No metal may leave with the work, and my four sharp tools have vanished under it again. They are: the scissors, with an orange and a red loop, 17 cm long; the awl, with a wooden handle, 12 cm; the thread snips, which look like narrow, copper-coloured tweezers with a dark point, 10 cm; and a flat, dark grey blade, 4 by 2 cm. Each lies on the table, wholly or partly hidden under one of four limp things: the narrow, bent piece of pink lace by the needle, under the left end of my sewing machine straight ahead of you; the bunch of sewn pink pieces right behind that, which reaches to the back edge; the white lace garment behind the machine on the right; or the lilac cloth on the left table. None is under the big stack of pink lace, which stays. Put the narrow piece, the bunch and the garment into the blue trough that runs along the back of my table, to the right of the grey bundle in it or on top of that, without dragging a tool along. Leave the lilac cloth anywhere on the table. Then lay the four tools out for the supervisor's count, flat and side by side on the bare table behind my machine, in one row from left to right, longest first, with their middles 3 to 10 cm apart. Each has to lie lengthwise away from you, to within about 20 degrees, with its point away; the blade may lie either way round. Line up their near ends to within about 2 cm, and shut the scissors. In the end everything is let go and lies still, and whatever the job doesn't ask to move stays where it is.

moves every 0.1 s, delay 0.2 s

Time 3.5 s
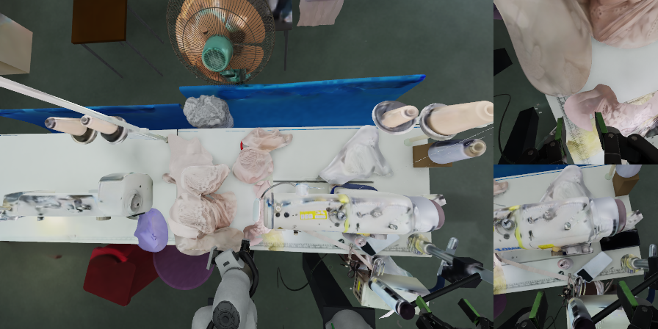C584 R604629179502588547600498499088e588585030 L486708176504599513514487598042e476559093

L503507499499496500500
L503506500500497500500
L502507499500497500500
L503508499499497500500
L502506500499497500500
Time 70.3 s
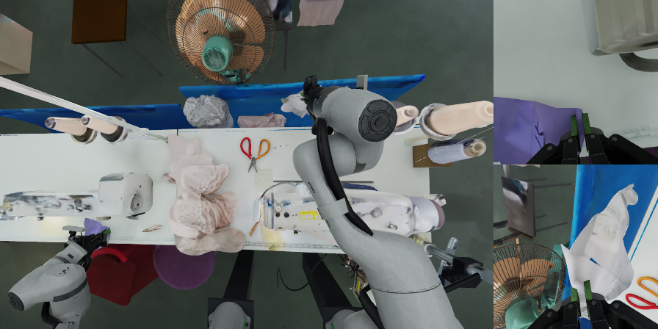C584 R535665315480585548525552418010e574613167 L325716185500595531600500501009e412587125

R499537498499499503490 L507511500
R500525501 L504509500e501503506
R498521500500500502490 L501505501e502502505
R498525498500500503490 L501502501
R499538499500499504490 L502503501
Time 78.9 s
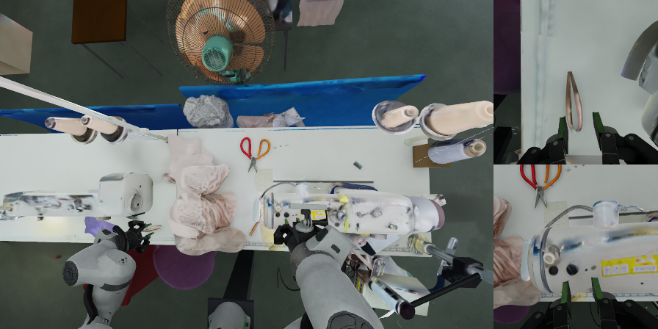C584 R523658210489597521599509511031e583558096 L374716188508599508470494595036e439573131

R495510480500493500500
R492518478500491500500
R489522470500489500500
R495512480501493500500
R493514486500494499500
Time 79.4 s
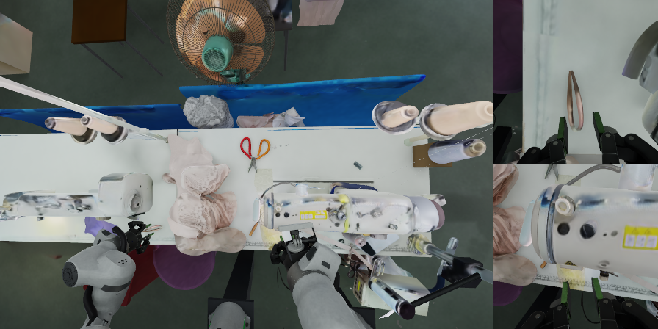C584 R520665196485597519596509528031e584558091 L375716188508599508470494595036e440572131

R489523487499490498500
R484530483499489498500
R490519489500493499500
R493513495500495499500
R492513498499495499500
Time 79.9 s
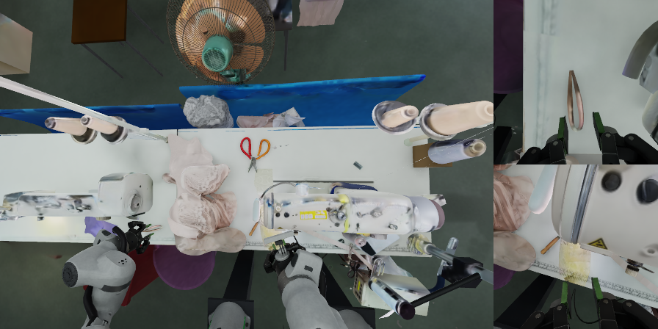C584 R515675189485598516591508540031e583558092 L375716188508599508470494595036e440572130

R490517499499495498500
R492513500499495498500
R495508499500496499500
R496506499500497499500
R496507498
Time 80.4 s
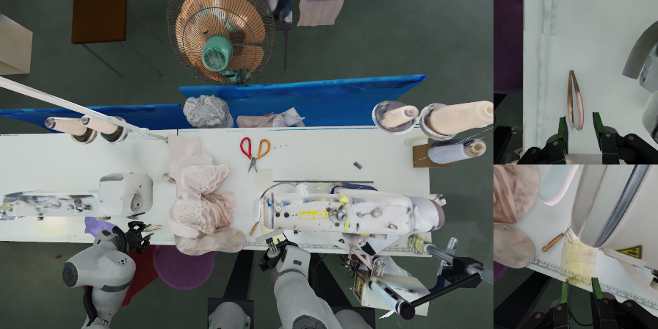C584 R511681189486598514588506547031e581558098 L375716188508599508470494595036e440572130

R496508499500497499500
R496507500500497499500
R496507499500497499500
R497504499
R499501499503478497500
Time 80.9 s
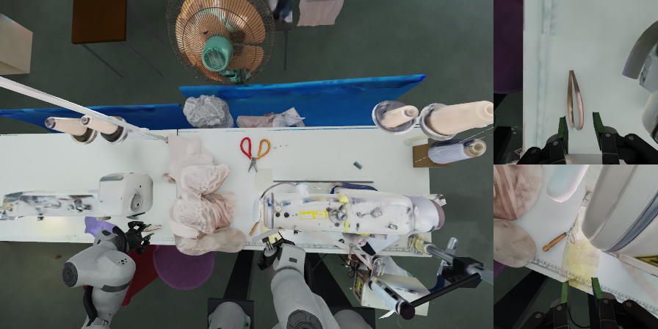C584 R510685188486598513586506551031e579559100 L375716188508599508470494595036e440572130

R500500500506458494500
R501500500506454493500
R501500500506454493500
R500500500503474496500
R500500500500495499500
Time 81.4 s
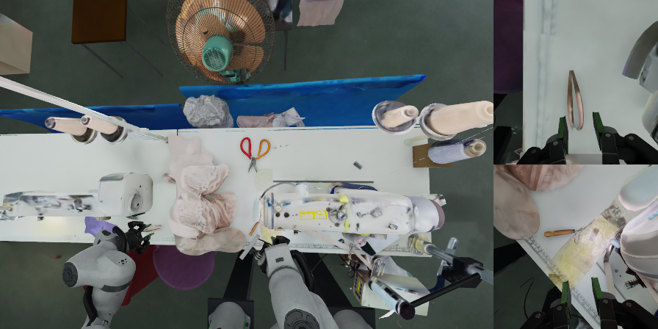C584 R509685188487598513535492593031e579559101 L375716188508599508470494595036e440572130

hold
hold
hold
hold
hold
R500500500503479497500
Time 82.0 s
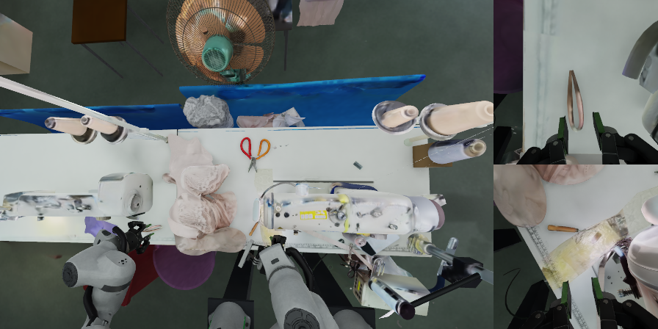C584 R509685188487598513531492595031e579559101 L375716188508599508470494595036e440572130

R500500500506458495500
R501500500506454495500
R501500500505454495500
R501500499505460495500
R500500499504466496500
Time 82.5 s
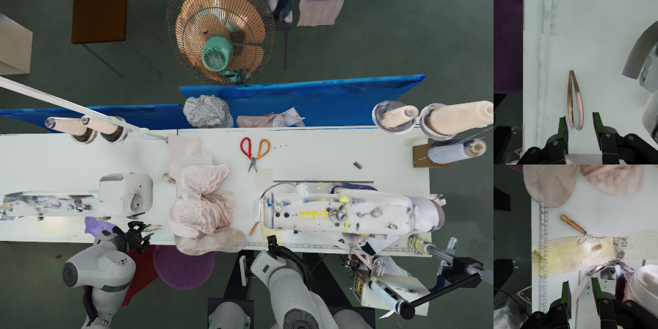C584 R509685188487598513463483591031e579559102 L375716188508599508470494595036e440572130

R493513502502478496500
R486526504499488497500
R481534507498490497500
R488521507499493498500
R490516506499493498500
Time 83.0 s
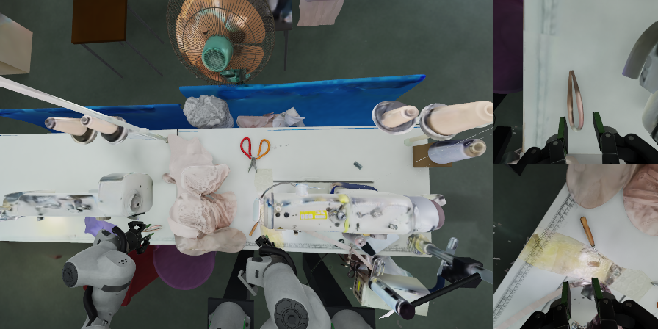C584 R504694188489599509430485570031e575561109 L375716188508599508470494595036e440572130

R486521504499491497500
R482531505498491497500
R487523507499494498500
R492513506499495499500
R493510503499494499500
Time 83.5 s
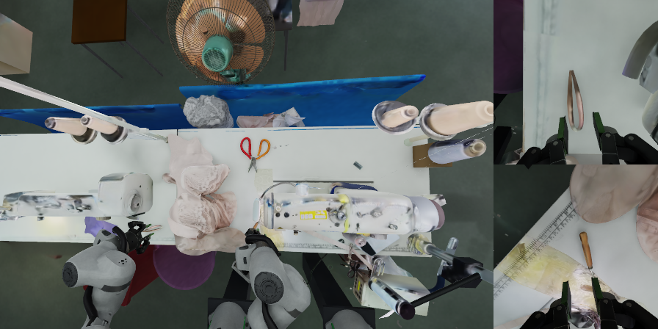C584 R498707191492600506420490560031e567567122 L375716188508599508470494595036e440572130

R492515502499495499500
R493514503500496499500
R494508503500497499500
R496505502500497499500
R497506502
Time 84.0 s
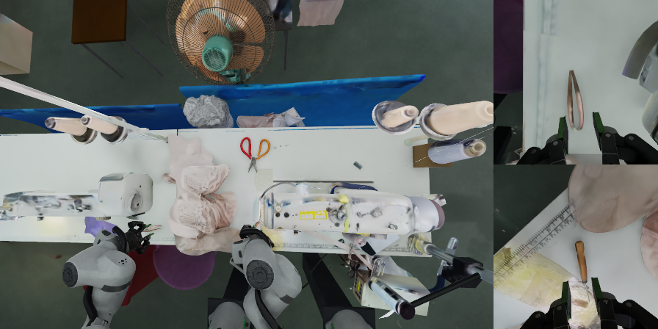C584 R494712192494600504416492553031e563572128 L375716188508599508470494595036e440572130

R497506502499498499500
R496506502499498500500
R496506502499497500500
R498504501
hold
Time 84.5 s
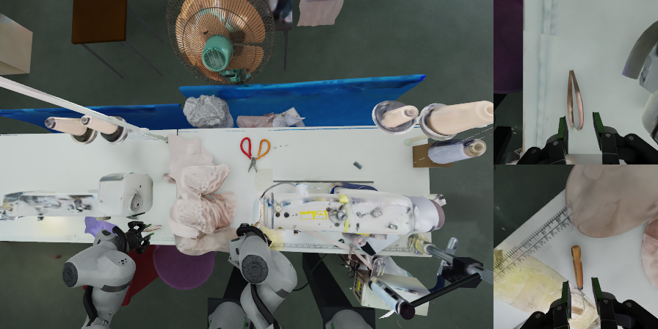C584 R493716193495600503413494550031e561574131 L375716188508599508470494595036e440572130

hold
hold
hold
R501502500500501500500
R501505499
R500506499
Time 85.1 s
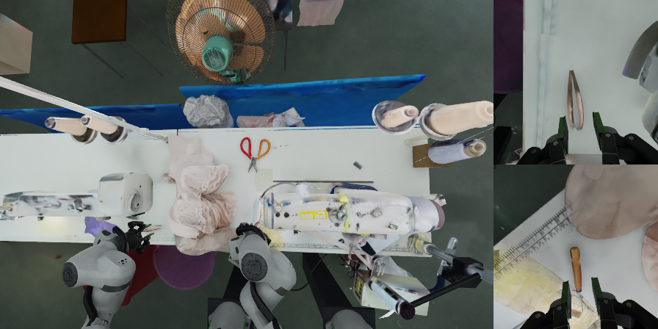C584 R492716193495600502413494550031e560575132 L375716188508599508470494595036e440572130

R500507501501501500500
R500507501501502500500
R500507500
R499507500
R500507501
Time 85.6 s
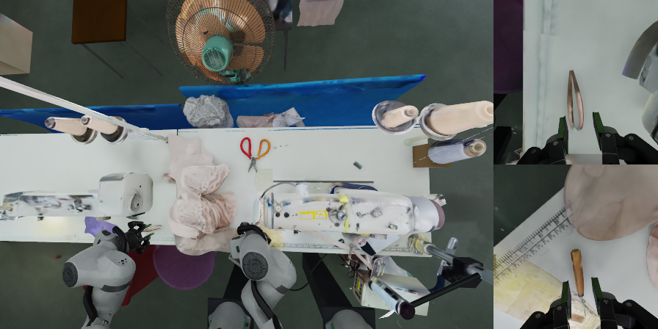C584 R492719192494600503414494551031e559576133 L375716188508599508470494595036e440572130

R500506501
R499505501
R499504501
R499504501
R500504501
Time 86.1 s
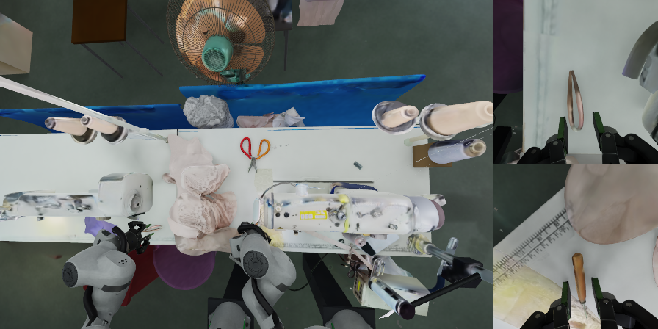C584 R492722192494600503414494551031e559577134 L375716188508599508470494595036e440572130

R500504501
R500505501
R500500500
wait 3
R500500500500500500469
R500500500500500500469
R500500500500500500472
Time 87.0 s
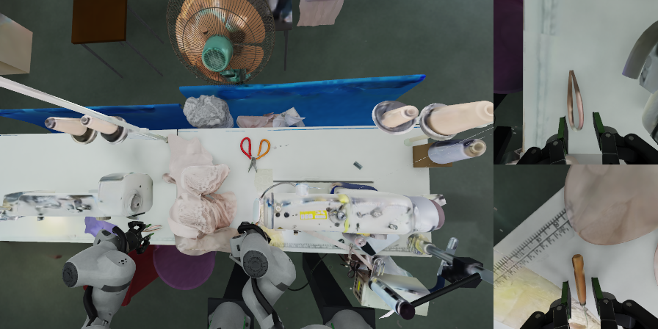C584 R492722192495600503414494551028e558577134 L375716188508599508470494595036e440572130

R500501500500500500483
R500501500500500500490
R500501500500500500491
R500501500500500500491
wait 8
L499503499
L499506499
L498507499
L498507500
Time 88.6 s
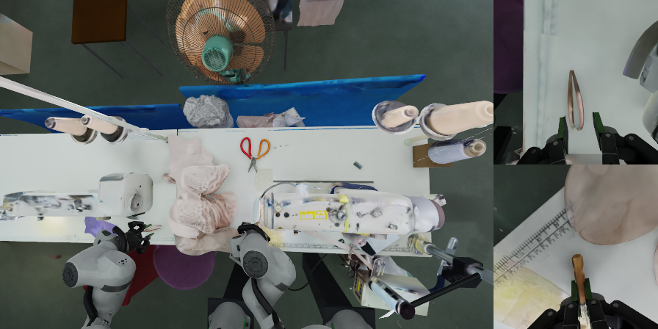C584 R493722192495600503414494551009e558577134 L375717187508599508470494595036e439572131

L498507500
L498506500
L499507500
L499507501
L499507501
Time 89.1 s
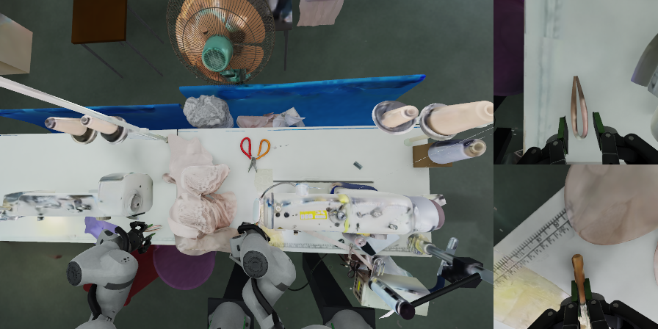C584 R493722192495600503414494551009e558577134 L375720187508599508470494595036e438574133

L499506501
L499504502
L499504501
L499505501
L499504501
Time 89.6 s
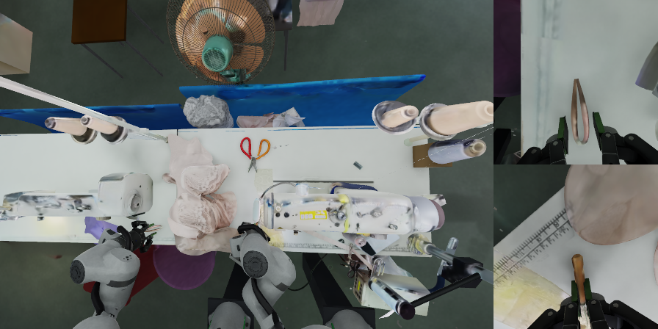C584 R493722192495600503414494551009e558577134 L374722187508599508470494595036e438575134

L499504501
L499505501
L500500500
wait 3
L500500500500500500464
L500500500500500500464
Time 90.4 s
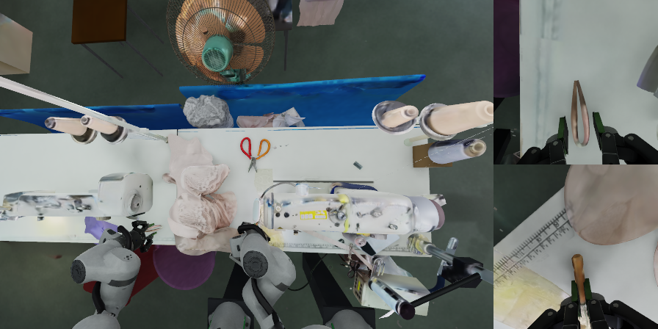C584 R493722192495600503414494551009e558577134 L374723187508599509470494595036e437575134

L500500500500500500468
L500501500500500500477
L500501500500500500481
L500501500500500500481
L500501500500500500481
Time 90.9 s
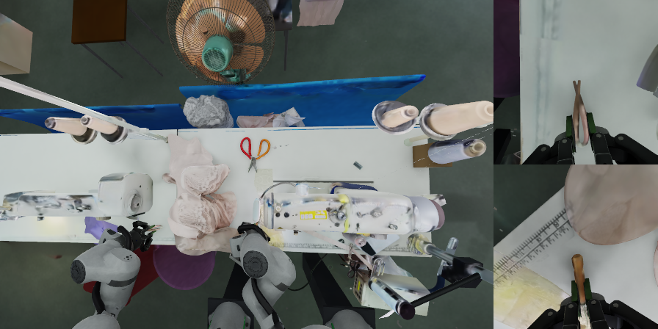C584 R493722192495600503414494551009e559576133 L375722187508599509470494595020e437575134

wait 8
R500492500
R500483500
R490466502500499500491
R481456502499497501491
R471453505499495501491
R468456507499495501491
R470457513498495501491
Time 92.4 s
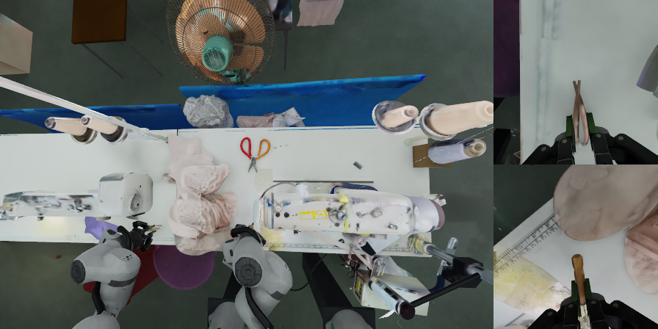C584 R483704194493600503412492547009e561573129 L374722187508599509470494595020e437575134

R474455517498494502491
R490456532497493503491
R502460541496492503491
R512472539496494502491
R511480530497496502491
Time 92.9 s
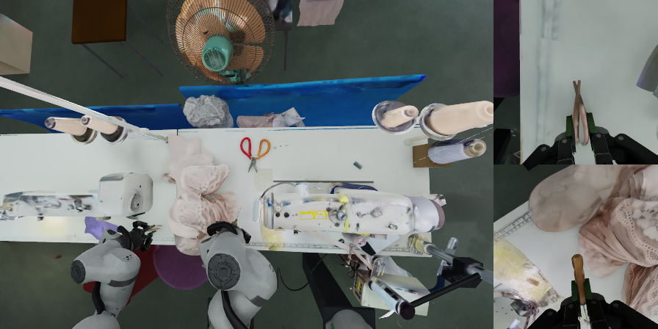C584 R476684207489599499408490537009e562573130 L374722187508599509470494595020e437575134

R510484523498496502491
R508487518498497501491
R511489520498497501491
R512491523498496502491
R518489529498497502491
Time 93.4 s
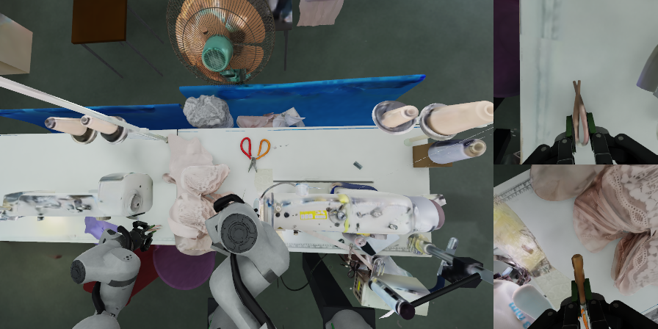C584 R481677221487599495406489532009e564576136 L374722187508599509470494595020e437575134

R513491519498498502491
R509493516498497501491
R513494521498497502491
R521493531497497502491
R514495519498498502491
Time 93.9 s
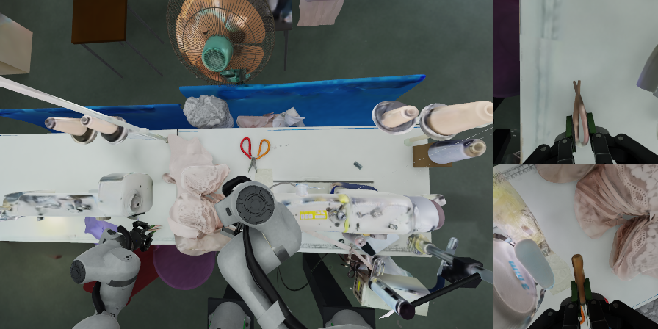C584 R488674233484598492405487528009e566580142 L374722187508599509470494595020e437575134

R509496515498497501491
R513496520499497501491
R523498531498497502491
R515499520498498501491
R510499515498497501491
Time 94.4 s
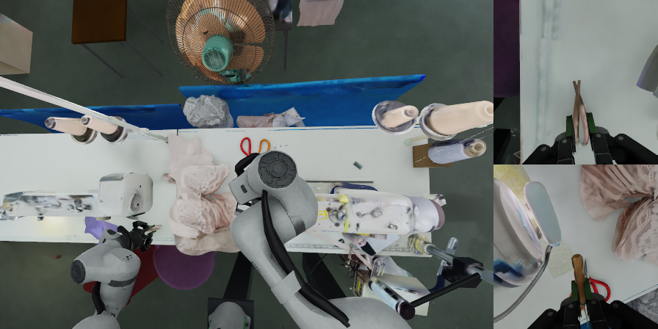C584 R498674247482598488404485524009e568588150 L374722187508599509470494595020e437575134

R513499519499496501491
R524503529498497502491
R517503519
R512502515499497501491
R514503517500496500491
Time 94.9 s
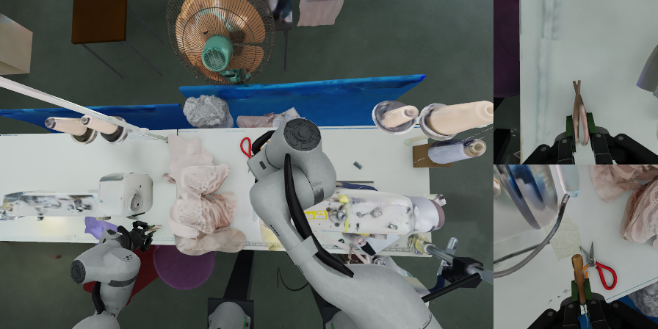C584 R506677258481597485403484521009e569599159 L374722187508599509470494595020e437575134

R525509525499497501491
R517508518
R515508513499497500491
R516510512500496499491
R524519517500497499491
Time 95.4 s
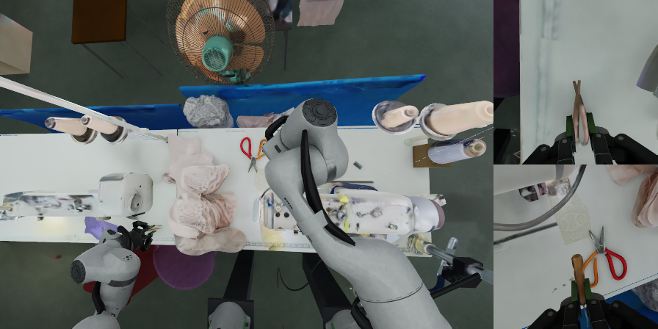C584 R514682266481597483403483515009e569613166 L374722187508599509470494595020e437575134

R518514513
R513512505500498499491e505513504
R514517501501497498491e511490500
R519528501501497498491
R515520501
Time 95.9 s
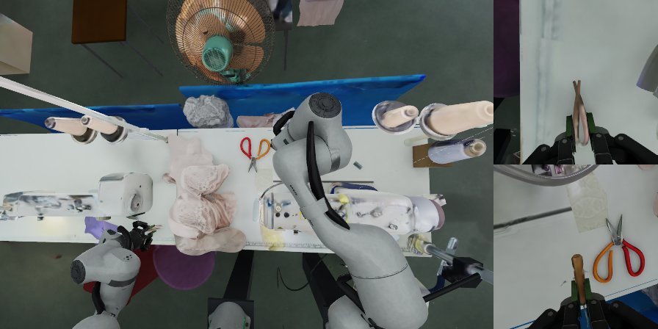C584 R522693271485597483401487511009e570624169 L374722187508599509470494595020e437575134

R512515499501498499491
R512519498502497498491
R517529497501497497491
R513518498
R507511500501499499491e510499501
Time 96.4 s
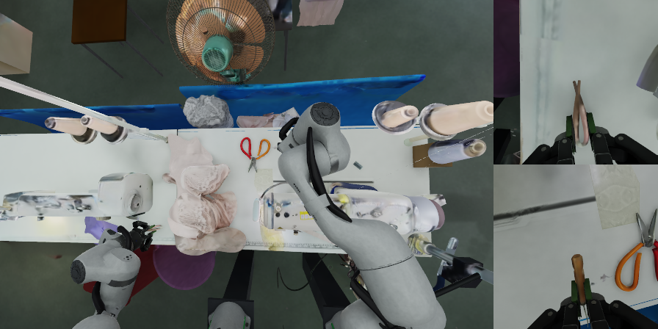C584 R530708271489598484401489506009e574620169 L374722187508599509470494595020e437575134

R505511500502499499491e512497501
R507516499502499499491
R506513500501499499491
R503506500
R502502500501500499491
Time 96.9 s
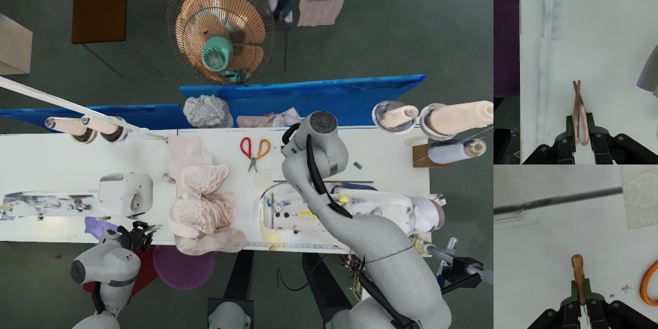C584 R534716270491599486400492504009e578621170 L374722187508599509470494595020e437575134

R502503501
R501502500e508501501
R502503501501500499491e509503502
R503504501
R501502500
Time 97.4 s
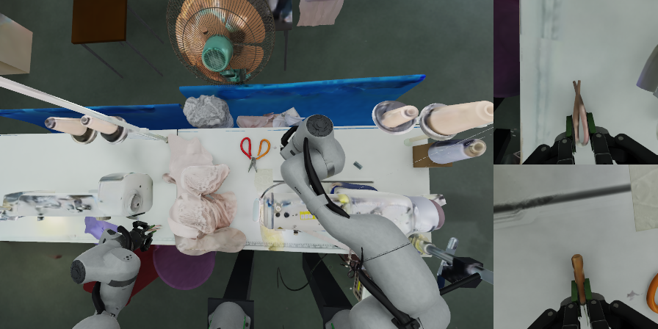C584 R534720270493599487400493504010e579621170 L374722187508599509470494595020e437575134

R500500500501500499491
R501501500
R501500500500500499514
R502498500500500500513
R501497501500500500513e505501501
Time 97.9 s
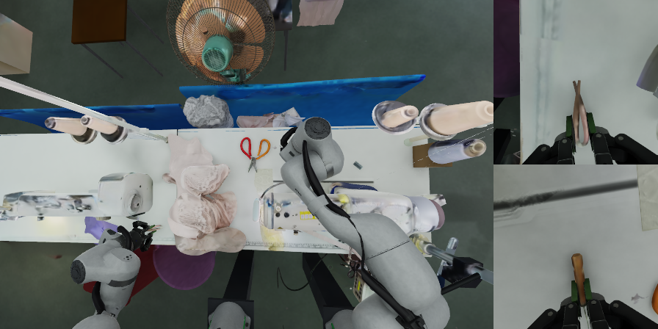C584 R534722270494599488400494504010e580622171 L374722187508599509470494595020e437575134

R501497501500500500510
R502497500
R502497501
R500497500
R500498500
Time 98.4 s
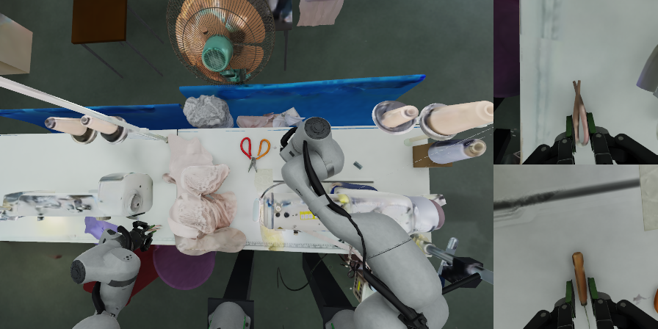C584 R534721271494599488400494504022e581623171 L374722187508599509470494595020e437575134

hold
hold
hold
hold
hold
hold
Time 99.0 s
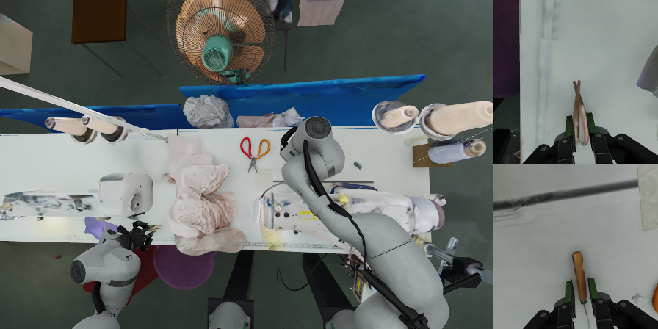C584 R534721270494599488400494503022e581623171 L374722187508599509470494595020e438575133

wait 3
R500491500 L500491500
R500482500498500500500 L500482500
R508480507498505499500 L506469501500503500490
R514486516498510499500 L513464502499506500490
R516493521499511499500 L515465503499506500490
R521497513500510498500 L515468503499506499490
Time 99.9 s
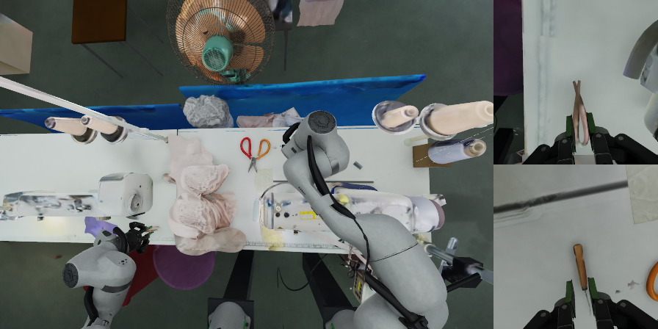C584 R537714274494599487401495511022e581623171 L377712188508599508475494597020e441571128

R525497506502509497500 L516468502499507499490
R530498501503509497500 L518467502499508500490
R523499500502507498500 L513476502499506500490
R519502493502506497505 L513478501499506500490
R521502487503508496505 L516476504499508500490
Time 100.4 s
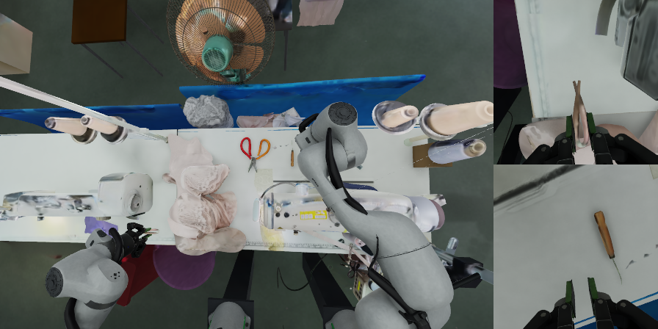C584 R551713278496599490404499530022e585620170 L385696190509599506489495599020e448564116

R530499483503509496500 L522467507500509499490
R524498487502506497500 L516476503500506499490
R508501495501515498500 L517484504499506500490
R497503499501527498500e498499500 L525487510499509500490
R499501500500530498500 L532481514499510500490
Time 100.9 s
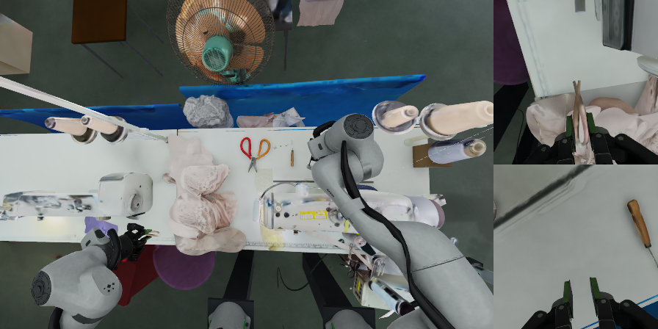C584 R561713273500600494412503547027e592610167 L392686192509599504501496600020e451561109

R501499500500520498500 L520485508500507500490
R501499499500520499500 L520491507499507500490
R499499499500527498500 L527495511499509500490
R500499499500530498500 L534493516499510500490
R500500500500520499500 L522493511500506500490
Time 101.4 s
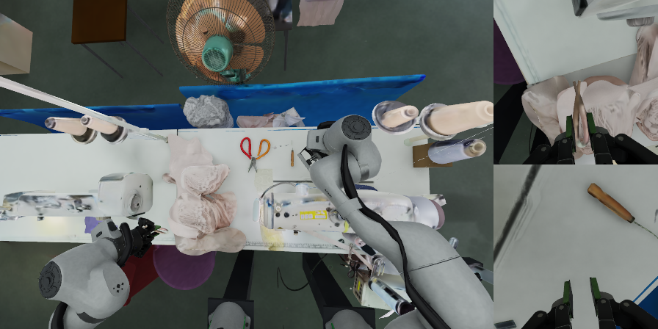C584 R560713273500600494445505583027e590609167 L407681199509600501519497598020e454560107

R500500500500520499500 L519496508500506500490
R501500500500528498500 L525498511500508500490
R500499500500530498500 L535499516499509500490
R499499500500520498500 L522499511499506500490
R501499500500516499500 L518501511499505500490
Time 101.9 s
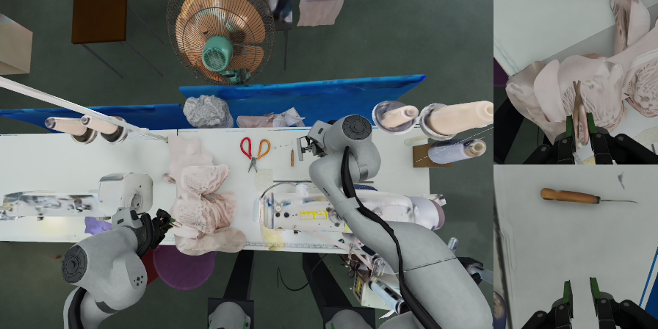C584 R560714273500600494491506599027e588609167 L421679207509600499533498594020e457560109

R501500500500520499500 L523502513500507500490
R500499500501521499500 L534503518499509499490
R500499500501514499500 L522502513500506499490
R512499492501509498500 L518503511500505500490
R525500485502509497500 L523504512500507500490
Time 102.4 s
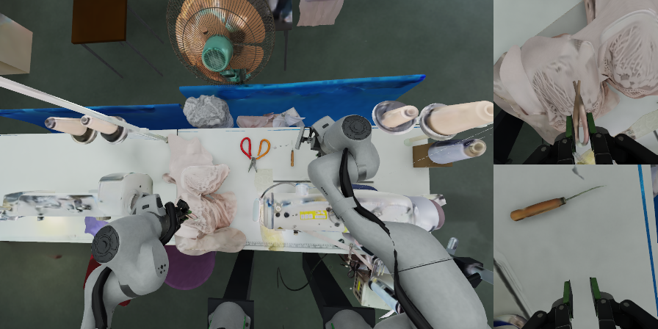C584 R560713274500600494522506597027e587606166 L434681214509600497545499589020e459561114

R532499481504510497500 L533506517499509500490
R520499486503506498500 L521505513499506500490
R520500488502506498500 L517504512500505500490
R525502489502509498500 L523505512500507500490
R534501486503511497500 L532508518499508500490
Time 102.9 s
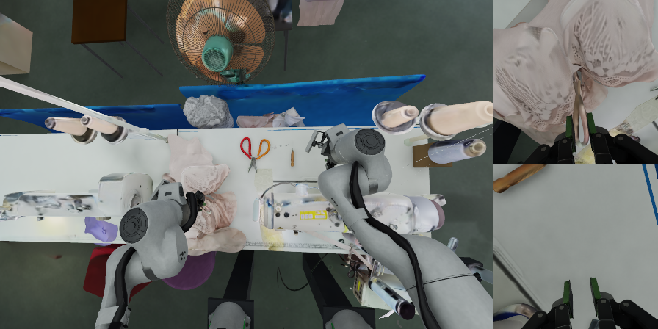C584 R571713267504600497537501593027e590597161 L445684221508600496555499583020e460563120

R522499489502507499500 L521507513499505500490
R520500491501507499500 L516505512499505500490
R526502492500509500500 L522505512500507500490
R535502491500511500500 L532509517499508500490
R523500494501508501500 L521508513499505500490
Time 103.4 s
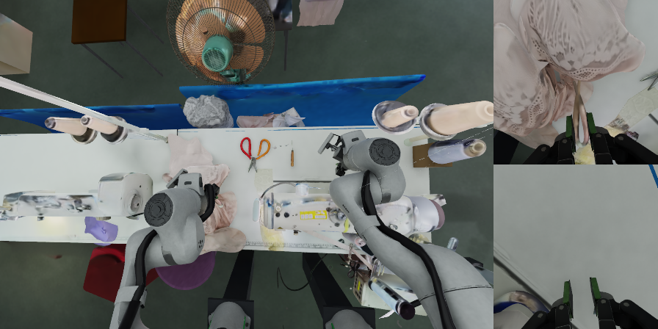C584 R588715262507600499553498585027e593593158 L461689229507600494567500574020e463566128

R520500496500507501500 L517506512500505500490
R525502495499509502500 L522506512500507500490
R536503496498510502500 L532510516499508500490
R525502498499507501500 L521509513499505500490
R506501500 L517506512499505500490
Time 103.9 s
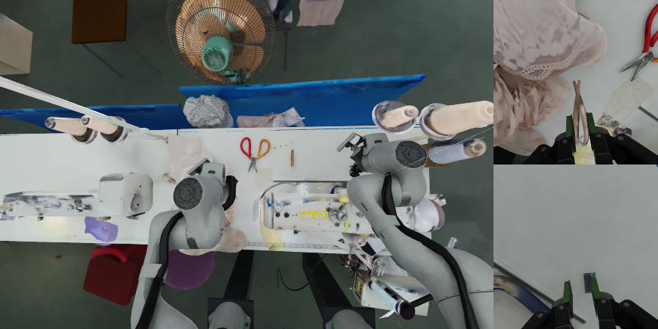C584 R601715260504600497565500576027e597592157 L473694236507599492575500566020e465570135

R497499500 L522505512500507500490
L532510516499508500490
R504499499 L522510513499506500490
L518507512499506500490
L522505513500507500490
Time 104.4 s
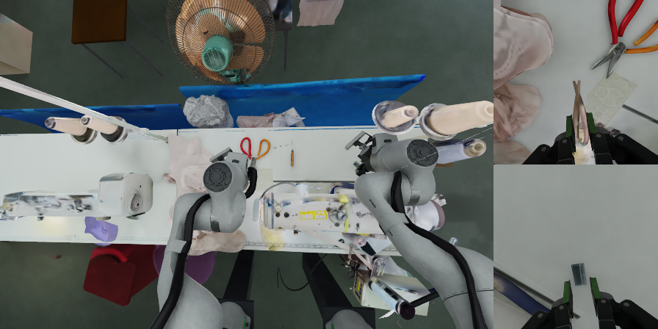C584 R603716260504600496567500574027e599592158 L485700243506599491582500557020e469577143

L532509515500508500490
L522508512499506500490
L519505511499506499490
L522504513500507499490
L532508515500508500490
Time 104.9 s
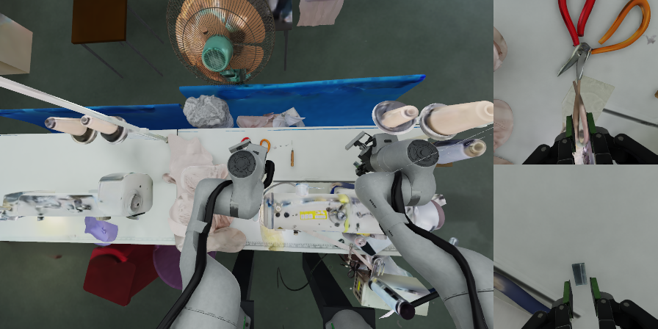C584 R603716260504600496567500574027e599592157 L496703249506599490589500546020e473584151

L522508511499506501490
L520504511499506500490
L523503512500508499490
L533507514500509499490
L523507510500506500490
